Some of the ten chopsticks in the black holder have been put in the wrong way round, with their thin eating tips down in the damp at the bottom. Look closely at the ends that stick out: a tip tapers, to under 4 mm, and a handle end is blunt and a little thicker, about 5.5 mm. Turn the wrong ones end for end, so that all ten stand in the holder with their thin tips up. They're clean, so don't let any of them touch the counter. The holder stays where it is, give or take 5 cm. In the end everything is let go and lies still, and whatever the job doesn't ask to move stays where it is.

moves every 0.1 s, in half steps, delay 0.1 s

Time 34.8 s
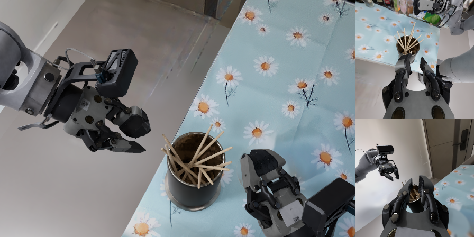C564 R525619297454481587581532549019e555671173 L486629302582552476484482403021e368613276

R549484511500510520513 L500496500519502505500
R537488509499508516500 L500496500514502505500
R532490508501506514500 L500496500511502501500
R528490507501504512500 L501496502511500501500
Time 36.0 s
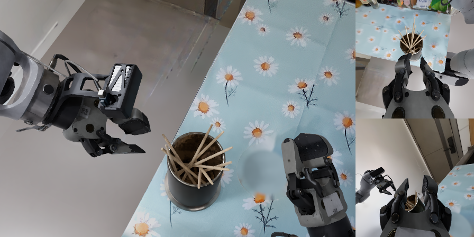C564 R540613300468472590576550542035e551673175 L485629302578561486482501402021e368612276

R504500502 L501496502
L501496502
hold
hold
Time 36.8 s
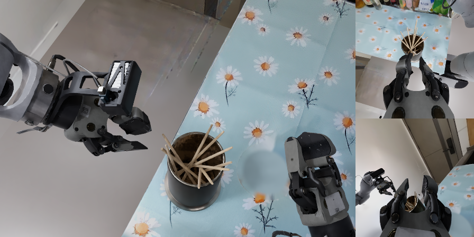C564 R541613300471470591575552541035e550673175 L486629303581558489487499401011e367611275

R497502500500506513500 L501524502480474490500
R494502499501504512500 L504524502480472490500
R494504499501504512500 L504522499480474490500
R497504500500504513500 L506522498480474490500
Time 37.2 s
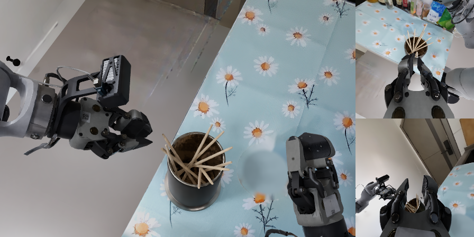C564 R542613300477467592572558539035e545674175 L487632305587550499507486401005e362610270

R496504498500504513500 L507522500480474490500
R497502500501504512500 L509520496480476490500
R496502501500504510500 L509520496480474490500
R497502500499504511500 L514518495486486495500
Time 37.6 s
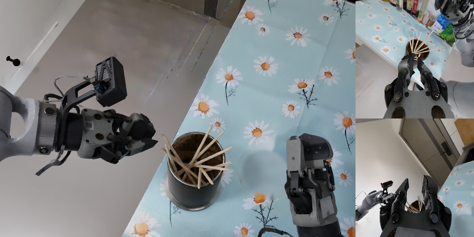C564 R542613300483465592568563537035e541675174 L489634306590543510524472407005e360609268

R496502498500504513500 L515518493494498499500
R496502498500504513500 L516512501
R496504501500504513500 L514512505
R497502500501504512500 L510510500498500501507
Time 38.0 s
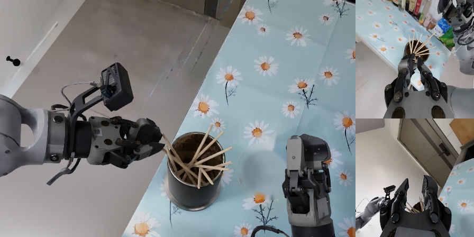C564 R542613300489464593564569534035e536676174 L492637305590542512527468409005e361611269

R496502501501504512500 L508508494498500501507
R497502500500504510500 L506510495500500500505
R494502499500502510500 L508514494
R496502498500502507500 L506516495
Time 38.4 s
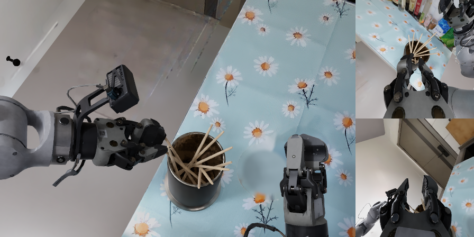C564 R543613300495462592560573533035e532677174 L494638305590542512527468409011e362613270

R496502498 L505514496
R497502500500504507500 L503514498
R497502500500504510500 L505516496
R494502499499502508500 L503514498e504516499
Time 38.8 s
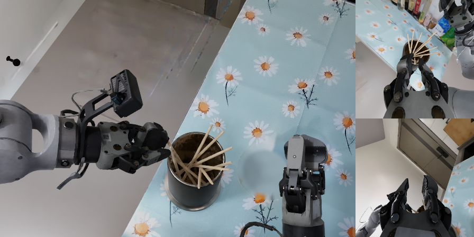C564 R543613300499462592557576532035e530677174 L495640304590542512527469409011e363614270

L502508499497500500489
L498504501497498500489
L498504501
hold
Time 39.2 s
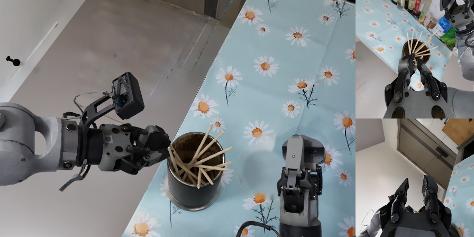C564 R543613300501462592555577532035e528677174 L495641304590542512527468409005e363616270

hold
hold
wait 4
L496488501501500504497
L491474502502500509497
